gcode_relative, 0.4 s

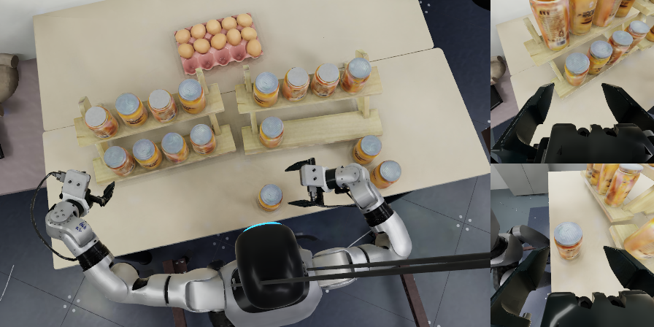R 217 -107 110, 9 84 -53, 99 -11 -1, 81. L 302 361 172, 69 -38 -62, -48 -88 1, 74. Camera 12 48 1270, 24 -4 -97, -17 -99 0

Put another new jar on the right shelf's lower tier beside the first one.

T1 G91 G1 X-10.6 Y2.2 Z-5.1 A-0.1 B-0.3 C1.4 S81.8
T2 G91 G1 X0.0 Y0.0 Z0.0 A0.0 B0.0 C0.0 S74.1
